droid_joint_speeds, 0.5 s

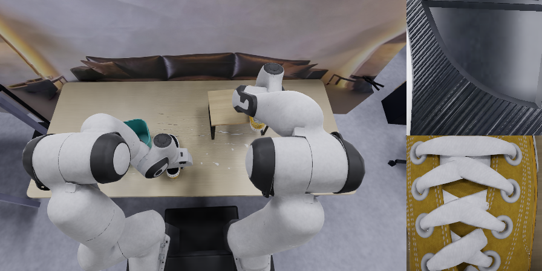R joints 9 6 -17 -132 3 139 33, 518 -290 202, 1 -1 -100, 4 -100 1, 77. L joints 21 16 -29 -162 37 169 -3, 315 119 36, -7 0 -100, 8 -100 0, 78. Camera -14 -26 1065, 44 -1 -90, -4 -100 -1

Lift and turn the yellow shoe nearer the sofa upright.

[-0.02, -0.42, -0.06, 0.08, 0.60, -0.66, -0.33, 0.01, 0.00, 0.00, 0.01, 0.00, 0.01, 0.00, 0.00, 0.00]
